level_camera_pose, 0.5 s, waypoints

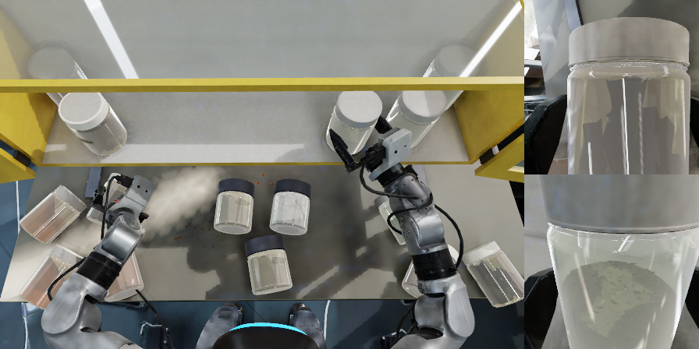R 167 553 354, -51 -7 86, 86 0 51, 79. L -340 762 285, -43 63 65, 67 71 -23, 82. Camera 805, 0 91 41, 100 0 0
R542638339449493586586500551079 L415690321457563565567571477082

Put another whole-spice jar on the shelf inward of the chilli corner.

R541638338448493585586500552050 L415691321457563565567570476082
